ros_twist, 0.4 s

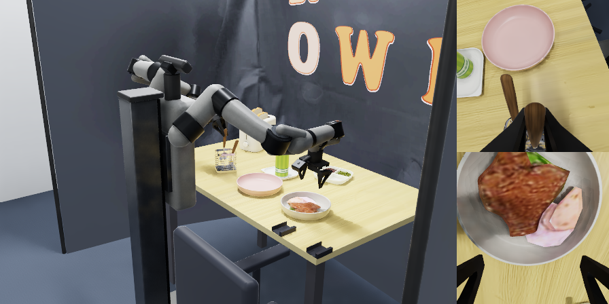R 470 -279 121, -1 8 -100, -11 99 8, 89. L 396 203 200, -1 -68 -73, -98 15 -12, 15. Base. Camera -733 -1448 843, 54 77 -34, 82 -57 0

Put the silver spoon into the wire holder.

right_twist: {linear: {x: 0.000, y: 0.000, z: 0.000}, angular: {x: 0.00, y: 0.00, z: 0.00}}
right_gripper: {position: 0.089}
left_twist: {linear: {x: 0.000, y: 0.004, z: -0.040}, angular: {x: 0.00, y: 0.01, z: 0.00}}
left_gripper: {position: 0.000}
cmd_vel: {linear: {x: 0.000, y: 0.000}, angular: {z: 0.000}}
